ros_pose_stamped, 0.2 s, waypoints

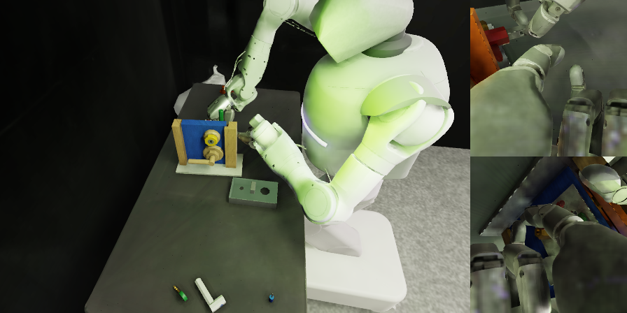R 486 -116 83, 6 35 -94, -100 9 -3, 7, tips -45 -83 193, -44 -96 193, -29 -73 101, -9 -76 96, 11 -84 87. L 408 -131 85, 80 -60 -5, -47 -57 -68, 18, tips -43 83 193, -43 109 193, -23 80 98, -2 81 92, 15 86 84. Camera 364 727 826, 4 -70 -72, -100 -5 0
right_pose: {position: {x: 0.4861, y: -0.1160, z: 0.0827}, orientation: {x: -0.664, y: 0.726, z: 0.110, w: 0.140}}
right_gripper: {position: 0.0070}
right_thumb: {thumb_x: -0.0452, thumb_y: -0.0834, thumb_z: 0.1931}
right_index: {index_x: -0.0437, index_y: -0.0964, index_z: 0.1925}
right_middle: {middle_x: -0.0291, middle_y: -0.0734, middle_z: 0.1008}
right_ring: {ring_x: -0.0089, ring_y: -0.0765, ring_z: 0.0959}
right_little: {little_x: 0.0106, little_y: -0.0845, little_z: 0.0870}
left_pose: {position: {x: 0.4078, y: -0.1306, z: 0.0855}, orientation: {x: -0.554, y: 0.465, z: -0.690, w: 0.035}}
left_gripper: {position: 0.0180}
left_thumb: {thumb_x: -0.0426, thumb_y: 0.0825, thumb_z: 0.1933}
left_index: {index_x: -0.0429, index_y: 0.1090, index_z: 0.1928}
left_middle: {middle_x: -0.0231, middle_y: 0.0799, middle_z: 0.0981}
left_ring: {ring_x: -0.0023, ring_y: 0.0811, ring_z: 0.0924}
left_little: {little_x: 0.0149, little_y: 0.0858, little_z: 0.0840}

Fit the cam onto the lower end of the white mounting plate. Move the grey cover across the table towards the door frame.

right_pose: {position: {x: 0.4858, y: -0.1127, z: 0.0827}, orientation: {x: -0.661, y: 0.729, z: 0.110, w: 0.141}}
right_gripper: {position: 0.0000}
right_thumb: {thumb_x: -0.0454, thumb_y: -0.0832, thumb_z: 0.1932}
left_pose: {position: {x: 0.4077, y: -0.1306, z: 0.0854}, orientation: {x: -0.554, y: 0.465, z: -0.689, w: 0.034}}
left_gripper: {position: 0.0197}
left_thumb: {thumb_x: -0.0423, thumb_y: 0.0830, thumb_z: 0.1931}
left_index: {index_x: -0.0428, index_y: 0.1089, index_z: 0.1927}
left_middle: {middle_x: -0.0231, middle_y: 0.0800, middle_z: 0.0980}
